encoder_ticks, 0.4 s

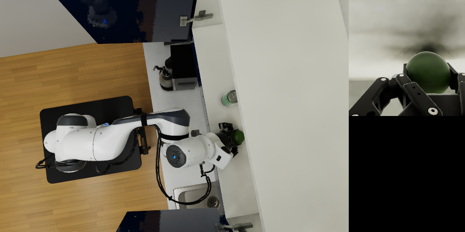R joints -4 3 -6 -92 14 145 -20, 746 -102 669, 76 1 -65, -2 100 0, 55. Camera 492 -24 1394, 1 7 -100, 99 -16 0
2008,2083,1982,1004,2203,3698,1819,55

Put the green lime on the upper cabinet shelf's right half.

2008,2087,1983,1007,2203,3698,1825,14
